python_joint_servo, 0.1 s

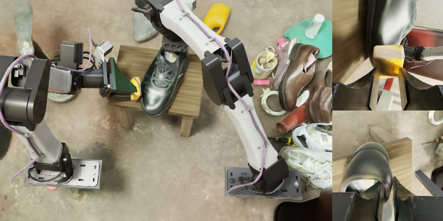R joints 38 143 128 -80 24 51, 373 -44 333, 19 -37 -91, -24 -91 33, 13. L joints -4 103 30 16 66 -34, 242 102 340, 17 -93 -34, 3 -34 94, 30. Camera -115 -15 1292, 30 2 -95, 5 -100 0
right.servo_j([0.663, 2.497, 2.240, -1.402, 0.420, 0.893])
right.gripper.move(0.013)
left.servo_j([-0.061, 1.789, 0.527, 0.274, 1.158, -0.590])
left.gripper.move(0.030)

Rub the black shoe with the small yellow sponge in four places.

right.servo_j([0.663, 2.500, 2.216, -1.358, 0.423, 0.898])
right.gripper.move(0.000)
left.servo_j([-0.123, 1.839, 0.552, 0.409, 1.122, -0.679])
left.gripper.move(0.018)
